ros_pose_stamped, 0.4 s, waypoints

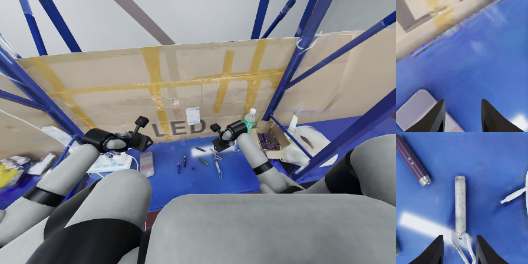R 498 -43 77, 31 24 -92, 50 -86 -5, 24. L 460 307 175, 58 -28 -77, -42 -91 1, 27. Base. Camera 66 62 652, 70 1 -72, 0 -100 -1
right_pose: {position: {x: 0.4981, y: -0.0432, z: 0.0774}, orientation: {x: -0.947, y: -0.249, z: -0.186, w: 0.076}}
right_gripper: {position: 0.0241}
left_pose: {position: {x: 0.4599, y: 0.3074, z: 0.1751}, orientation: {x: 0.918, y: -0.202, z: 0.333, w: 0.077}}
left_gripper: {position: 0.0265}
base: {forward: 0.0000, left: 0.0000, turn_left: 0.000}

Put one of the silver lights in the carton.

right_pose: {position: {x: 0.4989, y: -0.0464, z: 0.0671}, orientation: {x: -0.950, y: -0.239, z: -0.184, w: 0.077}}
right_gripper: {position: 0.0254}
left_pose: {position: {x: 0.4598, y: 0.3073, z: 0.1748}, orientation: {x: 0.918, y: -0.202, z: 0.333, w: 0.077}}
left_gripper: {position: 0.0259}
base: {forward: 0.0000, left: 0.0000, turn_left: -0.001}
